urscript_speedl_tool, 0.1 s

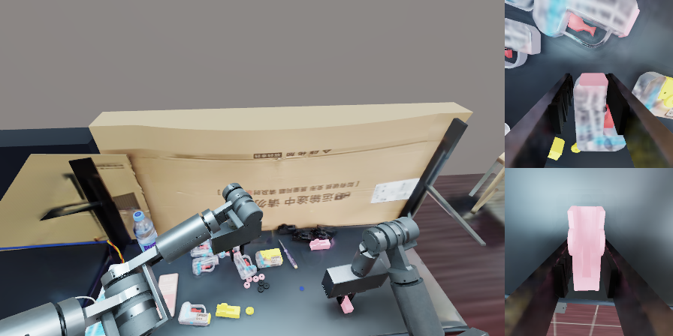R 290 774 348, 0 100 1, 98 0 20, 23. L -50 751 482, 0 100 0, 91 0 42, 30. Base. Camera 806, 0 61 80, 100 -1 0

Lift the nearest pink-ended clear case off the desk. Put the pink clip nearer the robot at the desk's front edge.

speedl(in_tool([-0.001, -0.001, 0.038, 0.00, 0.00, 0.00]), a=5) # right
rq_move(204) # right
speedl(in_tool([0.000, 0.000, 0.000, 0.00, 0.00, 0.00]), a=5) # left
rq_move(185) # left
set_base([0.000, 0.000, 0.00])
